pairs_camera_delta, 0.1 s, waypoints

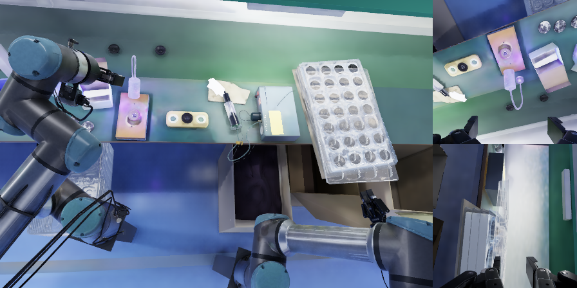R 601 198 1164, -27 -90 33, 7 -36 -93, 36. L -315 -198 819, 3 -15 99, -94 -34 -2, 88. Camera 1180, 14 -33 -93

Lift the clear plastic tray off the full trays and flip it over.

R: position x=+14 y=+13 z=+27 rotation rx=+1.2 ry=-1.8 rz=+6.1 grip=-1
